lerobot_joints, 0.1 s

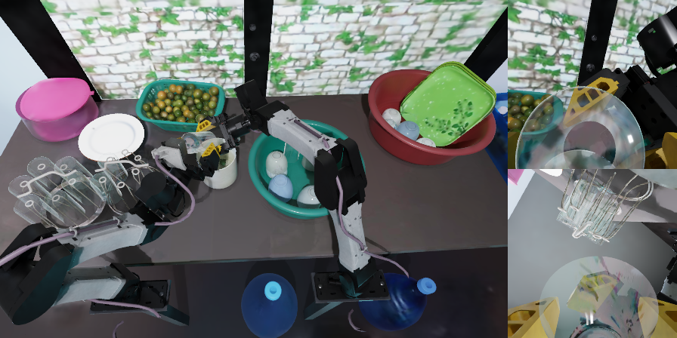R joints 32 123 108 -32 -61 104, 365 91 228, -18 92 -34, -78 -35 -51, 53. L joints -39 73 25 55 -18 -9, 330 108 258, 93 -35 12, -37 -91 18, 93. Camera -147 -27 854, 55 -3 -84, -4 -100 0
{"right_j1.pos": 32.1, "right_j2.pos": 122.7, "right_j3.pos": 108.3, "right_j4.pos": -31.7, "right_j5.pos": -61.1, "right_j6.pos": 104.5, "right_grip.pos": 56, "left_j1.pos": -38.9, "left_j2.pos": 73.2, "left_j3.pos": 25.3, "left_j4.pos": 54.9, "left_j5.pos": -18.0, "left_j6.pos": -9.0, "left_grip.pos": 99}

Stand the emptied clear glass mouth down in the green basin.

{"right_j1.pos": 32.1, "right_j2.pos": 122.7, "right_j3.pos": 108.3, "right_j4.pos": -31.7, "right_j5.pos": -61.1, "right_j6.pos": 104.5, "right_grip.pos": 12, "left_j1.pos": -38.9, "left_j2.pos": 73.2, "left_j3.pos": 25.3, "left_j4.pos": 54.9, "left_j5.pos": -18.0, "left_j6.pos": -9.1, "left_grip.pos": 96}
